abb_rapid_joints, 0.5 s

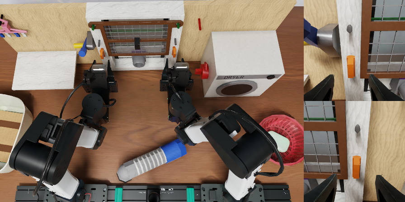R joints 37 109 33 76 36 0, 408 -68 169, 100 2 -1, 2 -100 0, 45. L joints -19 102 22 80 -21 0, 402 168 169, 100 2 0, 2 -100 0, 42. Camera 13 8 914, 33 0 -94, 0 -100 0
T_ROB_R: MoveAbsJ [37.3,108.8,33.2,76.0,35.7,-0.1], vmax, fine, tool0;
T_ROB_R: g_MoveTo 44.6;
T_ROB_L: MoveAbsJ [-19.2,102.1,21.8,79.7,-21.1,-0.4], vmax, fine, tool0;
T_ROB_L: g_MoveTo 41.6;

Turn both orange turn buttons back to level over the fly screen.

T_ROB_R: MoveAbsJ [34.5,111.7,38.5,73.5,32.9,0.0], vmax, fine, tool0;
T_ROB_R: g_MoveTo 44.4;
T_ROB_L: MoveAbsJ [-16.9,105.5,27.2,77.8,-18.7,-0.3], vmax, fine, tool0;
T_ROB_L: g_MoveTo 41.3;
